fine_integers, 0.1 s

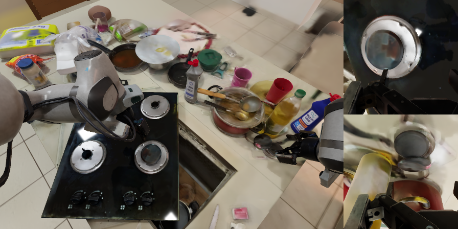R 461 -412 92, 49 29 -82, -65 75 -12, 88. L 448 150 132, -17 -18 -97, 23 95 -22, 88. Camera 150 0 764, 54 2 -84, 4 -100 0
46069,-41236,9211,-9368,23614,1240,8792,44805,14952,13221,-3789,-29535,3099,8800

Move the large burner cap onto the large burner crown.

46059,-41248,9207,-9378,23617,1237,8799,41737,10508,14656,-7132,-30154,752,8785
